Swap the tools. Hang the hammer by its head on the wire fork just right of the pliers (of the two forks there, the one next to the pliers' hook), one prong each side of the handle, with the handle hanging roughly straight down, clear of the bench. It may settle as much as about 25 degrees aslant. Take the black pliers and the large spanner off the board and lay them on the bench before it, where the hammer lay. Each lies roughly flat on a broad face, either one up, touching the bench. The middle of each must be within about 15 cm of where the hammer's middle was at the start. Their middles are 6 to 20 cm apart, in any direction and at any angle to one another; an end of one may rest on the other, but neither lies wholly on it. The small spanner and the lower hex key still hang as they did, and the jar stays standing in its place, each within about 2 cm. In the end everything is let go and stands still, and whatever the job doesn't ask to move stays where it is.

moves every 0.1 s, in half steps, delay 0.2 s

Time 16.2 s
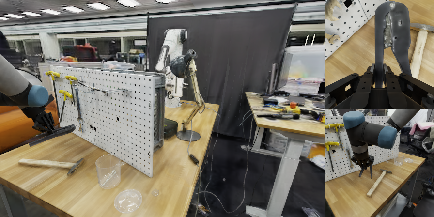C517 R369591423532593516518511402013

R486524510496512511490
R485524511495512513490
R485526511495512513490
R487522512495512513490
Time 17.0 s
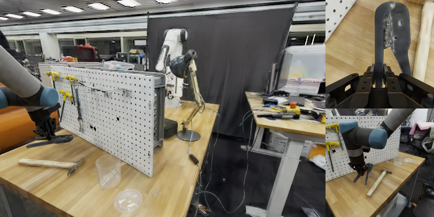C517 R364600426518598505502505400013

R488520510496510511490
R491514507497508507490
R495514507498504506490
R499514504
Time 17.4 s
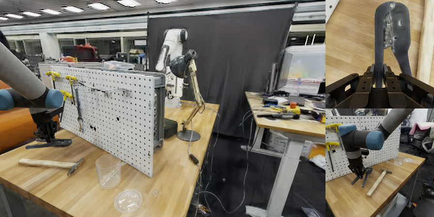C517 R361604427511599502496502400013

R499516504499502502490
R499516504
R499514504499502502490
R499512504
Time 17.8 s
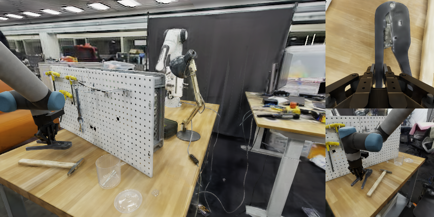C517 R361608427510599500494501400013

R499510504499502502490
R499508504
R499508504
R499506504501502503490
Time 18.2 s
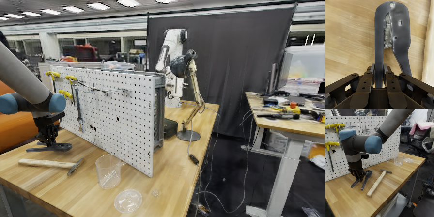C517 R361610428509600500494500400013

R499506504
R499504504
R499506502
R499504502
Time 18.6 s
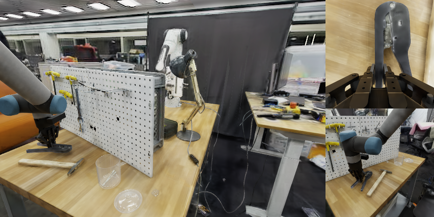C517 R360611428508600500493500400013

R499504504
R499504502500502500490
R499504504
R499504502
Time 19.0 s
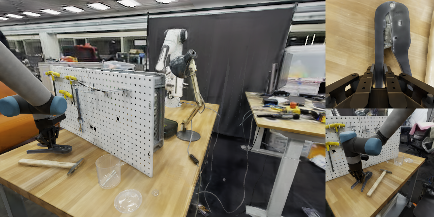C517 R360612428508600499493500400013

R499504504
R497504501499502502490
R497504501
R497504501
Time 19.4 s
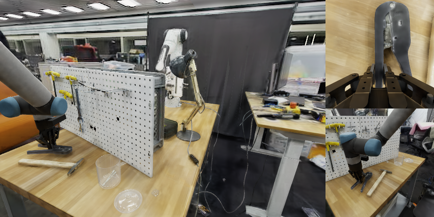C517 R360613428508600499492500400013

R499504504
hold
hold
hold
